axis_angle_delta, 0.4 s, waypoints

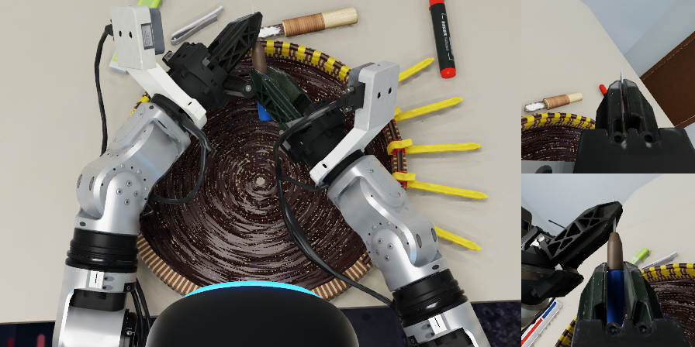R 386 5 134, 77 63 9, 55 -59 -59, 14. L 429 17 167, 81 -58 2, -44 -59 68, 2. Camera -2 0 864, 36 1 -93, 1 -100 -1

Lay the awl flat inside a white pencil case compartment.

right position: 0.0 0.0 0.0; rotation: -0.20 0.59 0.78 0.2; gripper: 3.2
left position: 0.1 -0.1 -0.1; rotation: 0.95 0.32 0.02 0.4; gripper: 0.0
